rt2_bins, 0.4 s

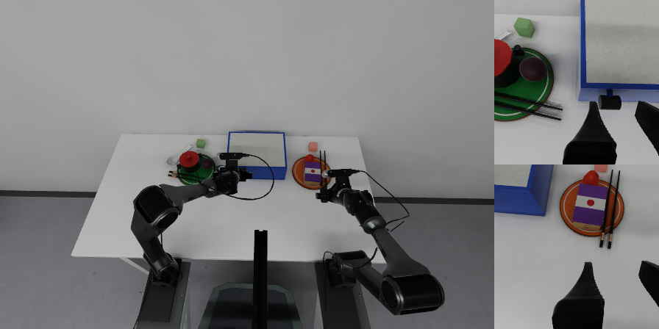R 246 -280 151, 57 4 -82, 8 -100 1, 55. L 352 76 117, 66 -3 -75, -2 -100 1, 47. Camera -194 15 988, 55 1 -83, 1 -100 -1

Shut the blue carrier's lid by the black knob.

0 128 128 128 128 128 128 114 94 173 128 130 155 83 133
